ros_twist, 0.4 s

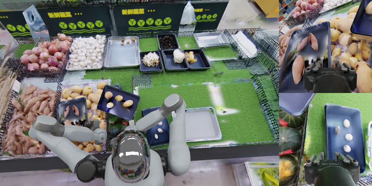R 332 -78 32, 32 -34 -88, 4 -93 37, 36. L 425 379 90, 63 48 -61, 25 -87 -43, 36. Camera -128 -30 1363, 53 -2 -85, -6 -100 -1

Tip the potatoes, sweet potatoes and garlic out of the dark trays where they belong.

right_twist: {linear: {x: -0.010, y: -0.005, z: -0.048}, angular: {x: -0.01, y: 0.04, z: -0.01}}
right_gripper: {position: 0.036}
left_twist: {linear: {x: -0.001, y: 0.001, z: -0.003}, angular: {x: 0.00, y: 0.00, z: 0.00}}
left_gripper: {position: 0.036}
